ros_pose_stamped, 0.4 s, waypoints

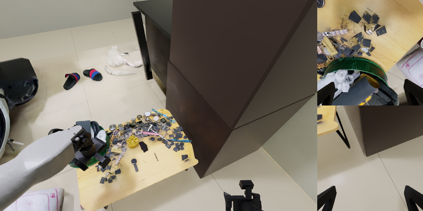R 325 -279 127, 68 -1 -73, 0 -100 1, 89. L 465 357 203, 5 6 -100, -85 53 -1, 89. Base. Head 0 49. Camera 161 59 903, 67 0 -74, -1 -100 0
right_pose: {position: {x: 0.3254, y: -0.2788, z: 0.1265}, orientation: {x: 0.931, y: 0.003, z: 0.364, w: 0.005}}
right_gripper: {position: 0.0894}
left_pose: {position: {x: 0.4647, y: 0.3565, z: 0.2030}, orientation: {x: -0.485, y: 0.874, z: 0.016, w: 0.036}}
left_gripper: {position: 0.0894}
base: {forward: 0.0000, left: 0.0000, turn_left: 0.000}
head: {pan: 0.000, tilt: 0.851}

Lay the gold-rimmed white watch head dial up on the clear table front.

left_pose: {position: {x: 0.4648, y: 0.3565, z: 0.2030}, orientation: {x: -0.485, y: 0.873, z: 0.016, w: 0.037}}
left_gripper: {position: 0.0892}
base: {forward: 0.0200, left: 0.0020, turn_left: -0.028}
